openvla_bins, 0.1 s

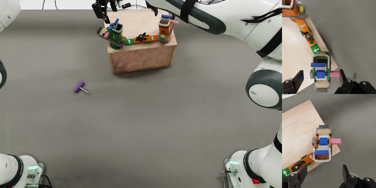R 101 -327 846, 19 28 94, 91 30 -27, 74. L -123 -322 841, 22 53 82, -34 83 -45, 74. Camera 1028, 2 -40 -92

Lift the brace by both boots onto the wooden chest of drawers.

134 136 124 128 128 128 211 122 136 124 128 128 128 211
